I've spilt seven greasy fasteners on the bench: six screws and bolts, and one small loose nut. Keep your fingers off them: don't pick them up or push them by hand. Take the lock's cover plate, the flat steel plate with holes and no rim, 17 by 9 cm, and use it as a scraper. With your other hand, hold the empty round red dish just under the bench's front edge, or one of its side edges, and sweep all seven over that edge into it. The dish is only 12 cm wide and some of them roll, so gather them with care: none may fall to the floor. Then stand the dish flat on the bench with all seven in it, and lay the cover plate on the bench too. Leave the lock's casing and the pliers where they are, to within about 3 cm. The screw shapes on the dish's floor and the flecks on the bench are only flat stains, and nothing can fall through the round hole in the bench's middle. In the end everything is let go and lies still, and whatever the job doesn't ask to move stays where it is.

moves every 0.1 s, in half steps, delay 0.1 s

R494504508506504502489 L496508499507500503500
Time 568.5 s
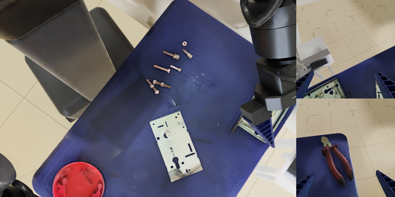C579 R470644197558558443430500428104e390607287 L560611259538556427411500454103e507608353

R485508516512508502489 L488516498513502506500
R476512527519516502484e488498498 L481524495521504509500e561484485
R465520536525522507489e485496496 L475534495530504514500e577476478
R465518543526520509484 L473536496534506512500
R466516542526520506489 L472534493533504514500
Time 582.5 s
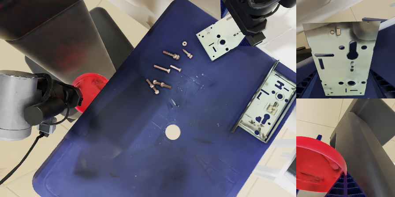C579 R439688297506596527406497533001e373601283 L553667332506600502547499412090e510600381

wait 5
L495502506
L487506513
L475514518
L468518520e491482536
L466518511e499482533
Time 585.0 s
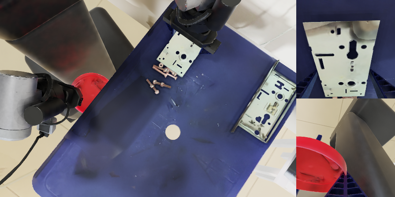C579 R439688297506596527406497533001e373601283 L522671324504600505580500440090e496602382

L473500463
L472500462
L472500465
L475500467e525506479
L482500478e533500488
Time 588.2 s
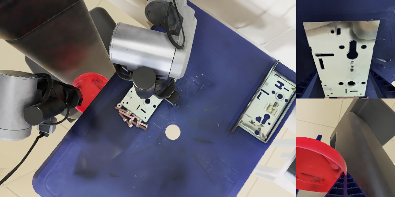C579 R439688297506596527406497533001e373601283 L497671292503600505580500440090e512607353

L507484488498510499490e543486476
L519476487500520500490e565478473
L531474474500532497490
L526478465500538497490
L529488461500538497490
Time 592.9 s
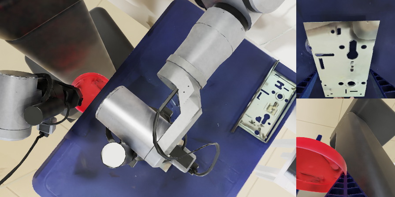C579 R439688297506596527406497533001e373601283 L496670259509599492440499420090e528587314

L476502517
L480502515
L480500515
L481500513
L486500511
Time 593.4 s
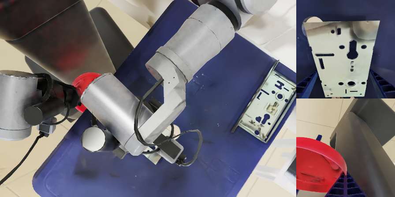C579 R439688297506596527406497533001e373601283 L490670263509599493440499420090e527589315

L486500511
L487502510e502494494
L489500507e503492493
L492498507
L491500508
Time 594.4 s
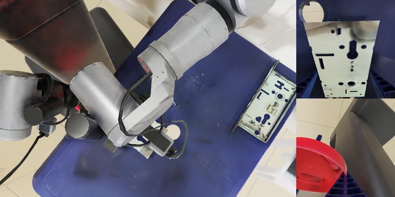C579 R439688297506596527406497533001e373601283 L486670267509599492440499420090e527589315

Le502494494
hold
hold
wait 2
R495500496 L499502507500492500490
R490500490 L500502513500482500490
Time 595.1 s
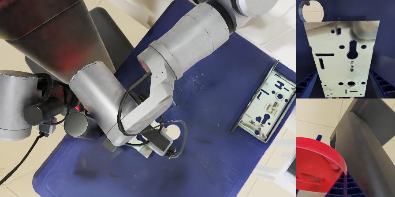C579 R439688297506596526406497533001e373601283 L485670267509599492441499419090e527589315

R493500492 L500502523502474501490
L500502526502470501490
L500502528502470501490
L499502527500468500490
L495502525500474500490e505502509
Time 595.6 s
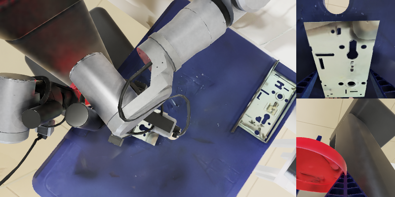C579 R438688295506596526406497533001e372601282 L486671273510599495463500407090e527592319

L491502521500480503490e507498503
L484500513502490501490
L477500510
L472500509
L475502508
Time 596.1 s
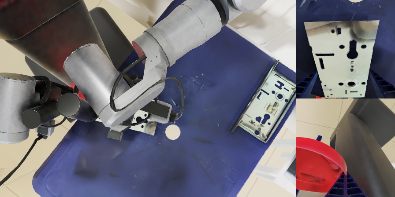C579 R438688296506596526406497533001e372601282 L482671276510599497475500403090e526592319

R489500486 L472500509e494492482
R479500472 L475500508e498488480
R482500475 L486498501
R495500491 L482500503
L478500505
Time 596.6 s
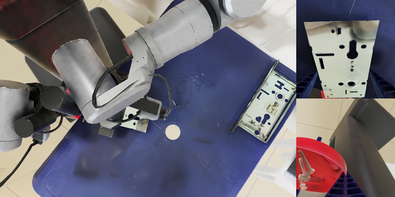C579 R435687292506596526406497533001e370600281 L477671278510599497475500403090e524592316

L483500505e498490483
L489502504e501486483
L490500500
L486500504
L489500504
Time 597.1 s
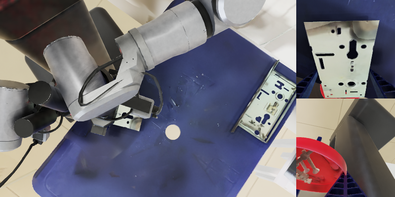C579 R436687292506596526406497533001e370600281 L473671279510599497474500403090e523591313

L490500502
L487500503e498488483
L489502504e500486482
hold
hold
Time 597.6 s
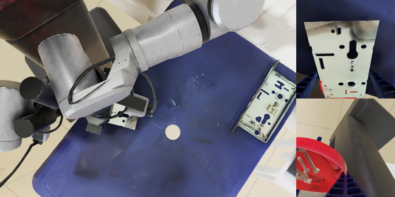C579 R435687292506596526406497533001e370600281 L470671280510599497474500403090e522589311

hold
hold
R490500500 L507496501
R479500501 L517492501
R456498503 L543494504501500508490
R443498503 L563496508503500518490
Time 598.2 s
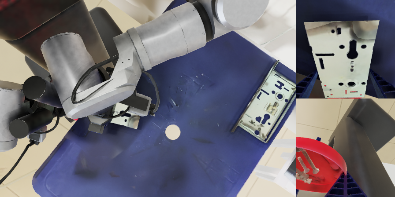C579 R432688292506596526406497533001e367598281 L473670280509600498474500403090e525588313

R442488502 L575504509505498519490
R449476502 L568508509505500522490
R468478502 L549508506505500517490
R482460500 L540512504502498510490
R488438498 L535514505502498510490
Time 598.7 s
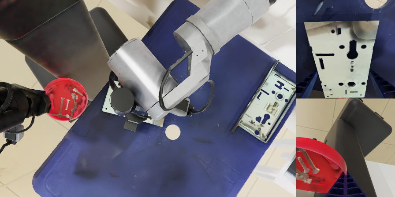C579 R420683292506596526406496533001e357590281 L488671282492600502473500404090e540583324

R491442498 L535514505502498507490
R504444488498500496499e486486504 L520514501
R518440478497500495499e494494498 L510514503
R518452481 L507512503
R528472469 L505508504
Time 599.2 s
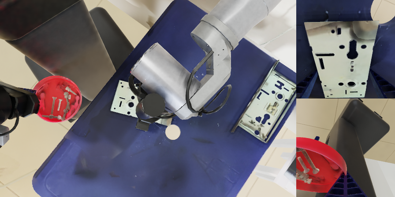C579 R420669289507596525406499533001e353586280 L493675283488599502474499403090e543582327

R539482452 L502506501
R542486449497500497499 L502504501
R540494450
R543500447
R541504446
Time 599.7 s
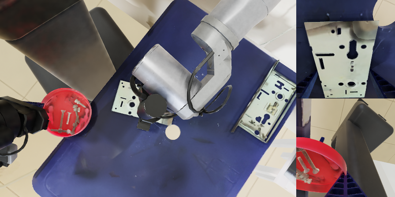C579 R429665278508596525405500533001e360591272 L494675283488599502474499403090e543582328

R540504447
R543504444
R541504446e537504448
R538508453e535500451
R532512461
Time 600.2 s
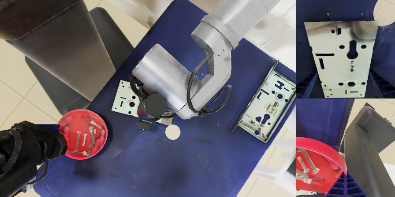C579 R439666265509597525406500533001e370595261 L494675283488599503474499403090e543583328

R528512469
R522510479
R517514485
R513516490e511496483
R509514492e507494482
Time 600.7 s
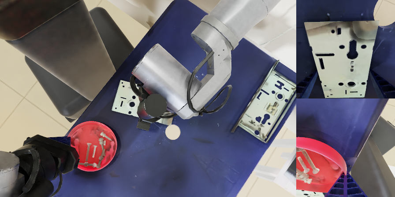C579 R445670259509597525406500533001e377596256 L494676283488599503474499403090e543583328

R506512492
R507510495
R508508496
R504510498
R503512500
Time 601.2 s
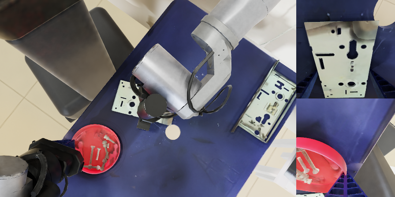C579 R446672257509597525406500533001e379595254 L494676283488599503474499403090e543583328

R500510500
R500504500
R499502502
hold
hold
R502502501500500500514 L500500500500500500515
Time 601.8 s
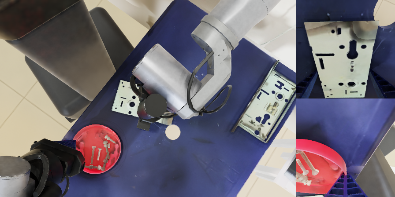C579 R447673257509597525406500533001e379596254 L494676283488599503474499403090e543583328

R502502501500500500512 L500500500500500500515
R500500500500500500508 L500500500500500500513
hold
hold
hold
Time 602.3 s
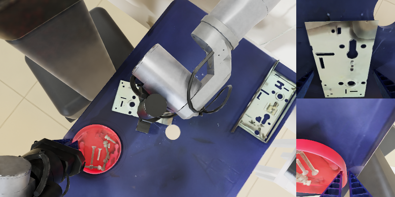C579 R447674257509597525406500533012e379595254 L494676283488599503474499403102e543582328

hold
R500482500 L500482500
R500462500 L500464500
R501432498498500499532 L498432496
R501408498498500499532 L498410496
R504420498498498499519 L498424493
R505440497e494468459 L498446496
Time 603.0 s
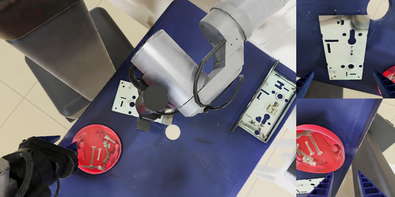C579 R446659257508597525406499533043e377593251 L494662283488599503474500403102e547577328

R501470498e492472468 L498472499e503498503
R501492496 L500490497e497506503
hold
hold
hold
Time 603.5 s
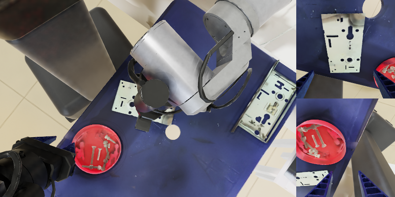C579 R446654257508597524406500533044e377589246 L494657283488599503474499403103e548576328

hold
hold
hold
hold
hold
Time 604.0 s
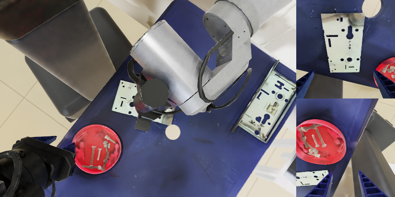C579 R447654257508597524406500533044e377589246 L494657283488599503474499403103e548576328

hold
hold
hold
hold
hold
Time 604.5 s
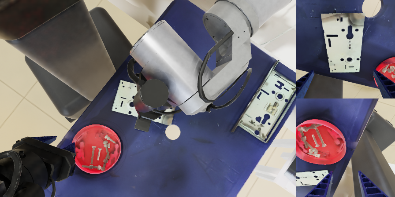C579 R447654257508597524406500533044e377589246 L494657283488599503474499403103e548576328

done
